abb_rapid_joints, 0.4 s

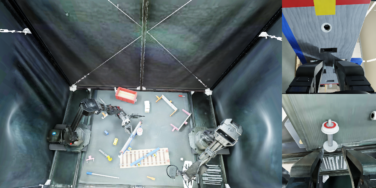R joints 48 -1 36 13 62 50, -232 -326 77, -3 -24 -97, 99 -14 0, 33. L joints 33 34 27 -90 90 63, 5 56 109, -85 -52 1, 0 2 100, 15. Camera -229 15 1235, 45 -1 -89, 2 -100 2
T_ROB_R: MoveAbsJ [48.2,-0.7,36.4,12.9,62.0,50.2], vmax, fine, tool0;
T_ROB_R: g_MoveTo 32.7;
T_ROB_L: MoveAbsJ [32.9,34.2,27.1,-90.0,90.0,62.7], vmax, fine, tool0;
T_ROB_L: g_MoveTo 15.1;

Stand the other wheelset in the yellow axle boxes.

T_ROB_R: MoveAbsJ [48.5,0.2,37.0,13.6,61.0,49.7], vmax, fine, tool0;
T_ROB_R: g_MoveTo 33.6;
T_ROB_L: g_MoveTo 0.0;
